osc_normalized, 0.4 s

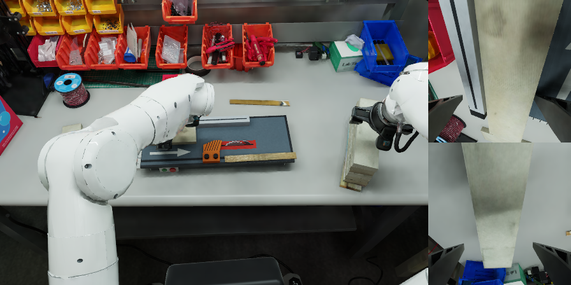R 504 -427 163, 42 -16 -89, 35 94 0, 80. L 592 169 81, 34 40 -85, -93 3 -36, 81. Camera -19 0 874, 57 0 -82, -5 -100 -4

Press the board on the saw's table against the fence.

[0.001, 0.001, 0.003, 0.000, 0.000, 0.000, -1.00, -0.059, 0.094, 0.014, -0.043, -0.007, -0.022, -0.99]
